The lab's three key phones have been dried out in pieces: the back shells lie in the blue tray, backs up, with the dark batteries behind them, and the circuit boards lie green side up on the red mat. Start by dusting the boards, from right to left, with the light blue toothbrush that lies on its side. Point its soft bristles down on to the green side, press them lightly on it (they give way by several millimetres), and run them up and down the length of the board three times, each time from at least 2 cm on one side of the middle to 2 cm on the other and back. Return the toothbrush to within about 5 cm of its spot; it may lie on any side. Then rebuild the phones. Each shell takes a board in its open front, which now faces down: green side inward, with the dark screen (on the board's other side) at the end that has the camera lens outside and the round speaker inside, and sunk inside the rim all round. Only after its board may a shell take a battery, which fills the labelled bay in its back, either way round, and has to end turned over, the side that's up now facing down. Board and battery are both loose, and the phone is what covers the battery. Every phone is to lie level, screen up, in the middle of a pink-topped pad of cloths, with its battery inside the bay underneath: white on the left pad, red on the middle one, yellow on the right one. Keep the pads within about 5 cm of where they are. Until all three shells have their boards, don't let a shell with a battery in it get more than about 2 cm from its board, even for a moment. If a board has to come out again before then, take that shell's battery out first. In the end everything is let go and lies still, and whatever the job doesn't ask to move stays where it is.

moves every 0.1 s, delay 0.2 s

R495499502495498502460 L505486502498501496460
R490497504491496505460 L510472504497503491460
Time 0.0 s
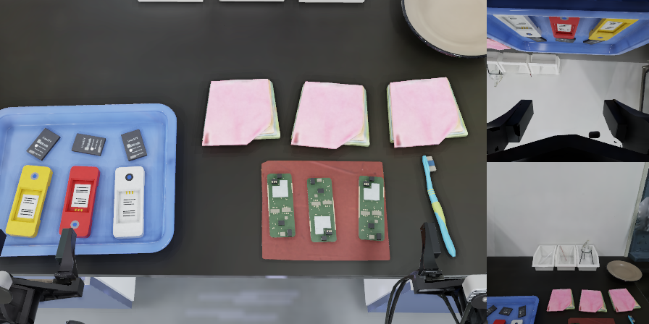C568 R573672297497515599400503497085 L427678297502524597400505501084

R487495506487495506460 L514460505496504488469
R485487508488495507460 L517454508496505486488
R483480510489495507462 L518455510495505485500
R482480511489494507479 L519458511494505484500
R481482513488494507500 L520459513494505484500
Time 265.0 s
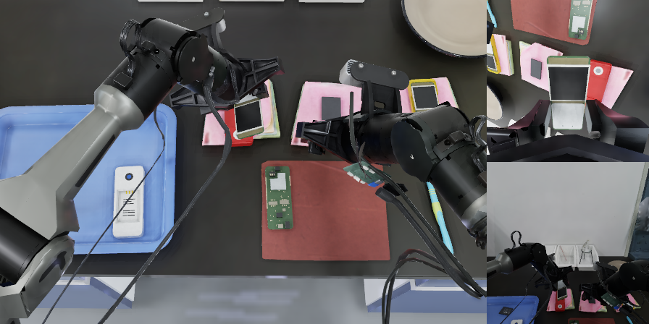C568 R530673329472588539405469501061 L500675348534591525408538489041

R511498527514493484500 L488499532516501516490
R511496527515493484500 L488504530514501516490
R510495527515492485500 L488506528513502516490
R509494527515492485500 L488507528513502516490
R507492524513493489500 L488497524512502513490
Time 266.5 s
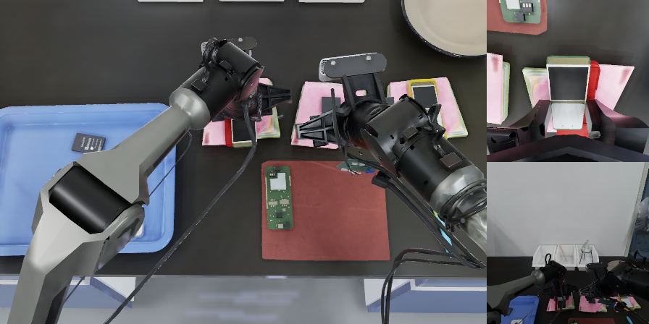C568 R535677339491586551401499484061 L499705356506597524400507494041

R500498500 L490478517511502505490
L489477516511502505490
L489477516511502505490
L489477516511502505490
L489477516511502505490
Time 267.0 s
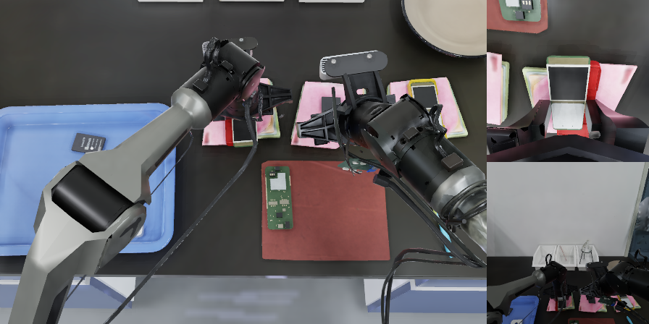C568 R536676340491585552401500483061 L499705357505597524400507494041

L489477516511502505490
L490478515510501504490
L492480512508501503490
L494483509506501502490
L496489506504501501490
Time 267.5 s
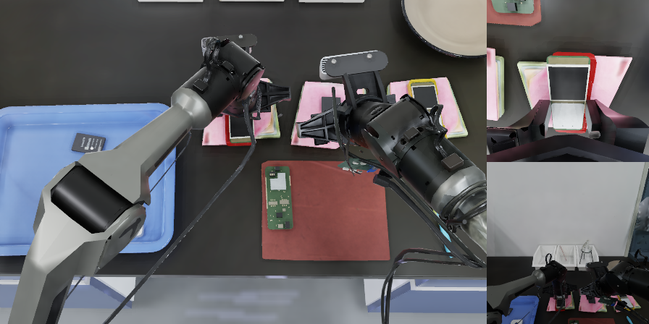C568 R535676340491585552401500483061 L497703359503596528400504495041

L498495504
L499498503
hold
hold
hold
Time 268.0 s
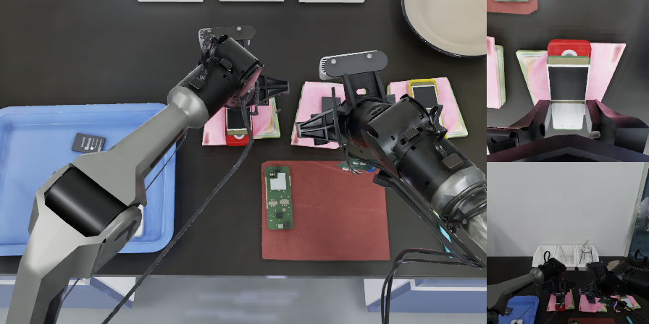C568 R535676340491585552401500483061 L497700360502595532400504496041

L500504500
L500507499499500501490
L500510499
L499512499498500502490
L498514499497500502490
L498515499497499502490
L499512498
L499508498
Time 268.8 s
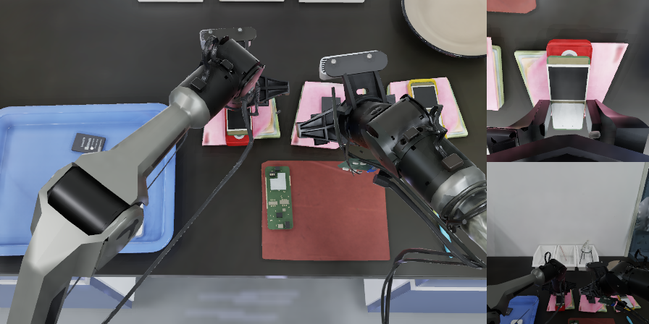C568 R535676340491585552401500483061 L497702361502595532400503496041

L499506498
L498505499
L498505499
L499505499
L499504498
L499503498
L498502499
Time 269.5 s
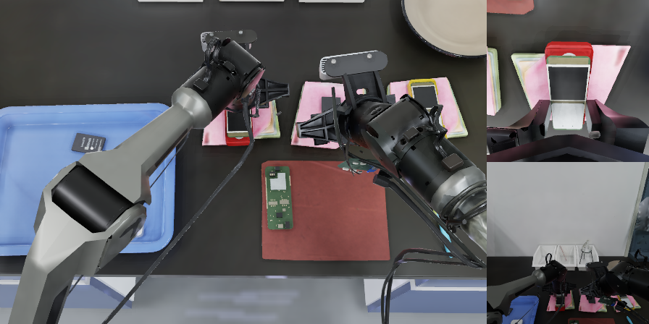C568 R535676340491585552401500483061 L497703361501595531400502496041

L498501499
L499501499
hold
hold
hold
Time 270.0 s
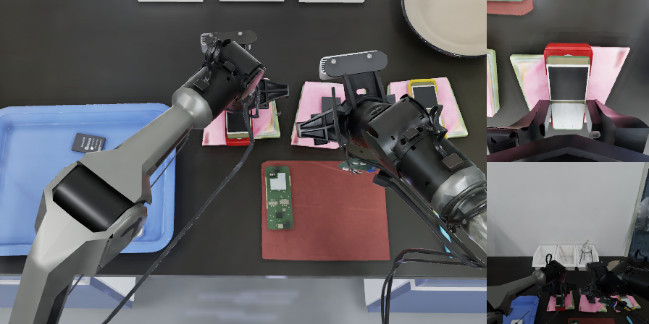C568 R535676340491585552401500483061 L496704360500595530400502495041

hold
L500501499
L499502498
L500503498
L500504499499500500490
L501503500
L501503501
L501504500
L501505500499500500490
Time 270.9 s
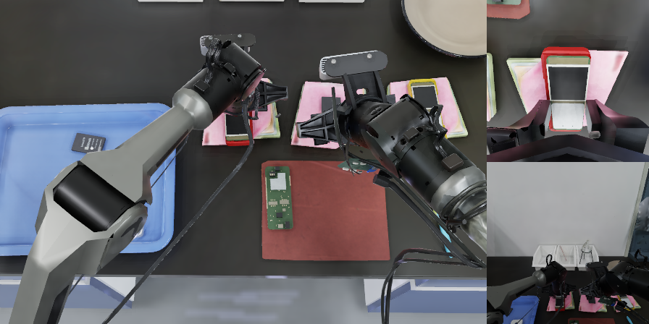C568 R535676340491585552401500483061 L496705360500596529400501495041

L502505500
L502504500
L501503499
L500503499
L500503499
L500502499
L501502499
L501502499
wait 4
L500501499500501500521
L500501499500501500521
L499501499500500500519
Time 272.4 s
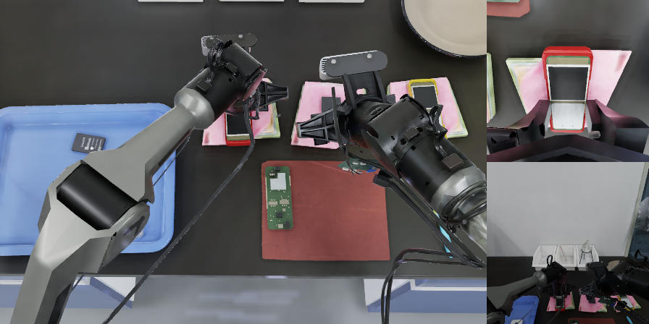C568 R535676340491585552401500483061 L496706360499596529400501495041

hold
hold
L501498501
L501497501
L501482502503500498500
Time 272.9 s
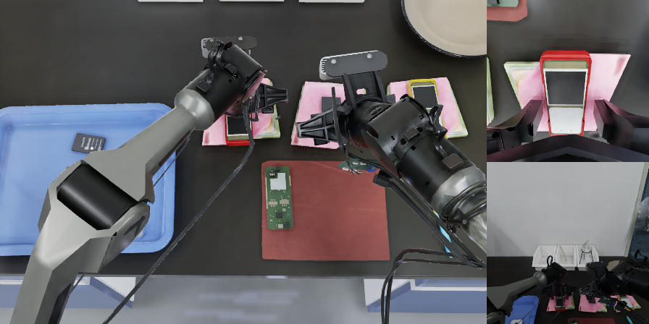C568 R535676340491585552401500483061 L496707360499596528400500496061

L500467502506500496500
L500457502508500495500
L494453496508500495500
L487456492508500495500
L483461490508500496500
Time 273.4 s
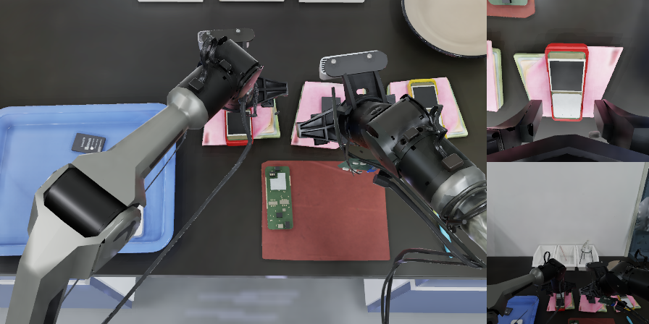C568 R535676340491585552401500483061 L496699359502595532400504496061

L477468487507499496500
L473474483507499497500
L471479482507499497500
L471485480506500498500
L470491478506500498500
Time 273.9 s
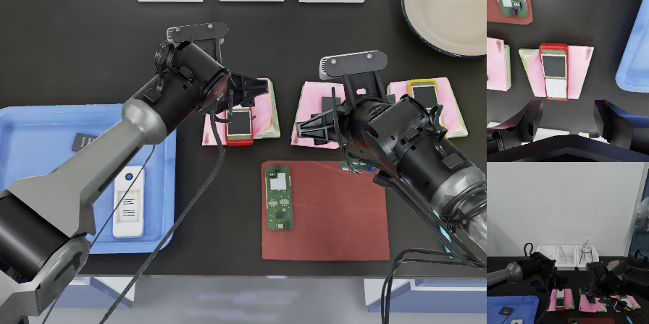C568 R535676340491585552401500483061 L488685352507592539401510495061

L471495478505500499500
R488496509500501501500 L472500477505500499500
R476493517501502503500 L473503477505500499500
R468491524501503504500 L473506476505501499500
R465494524500503503500 L475510476504501500500
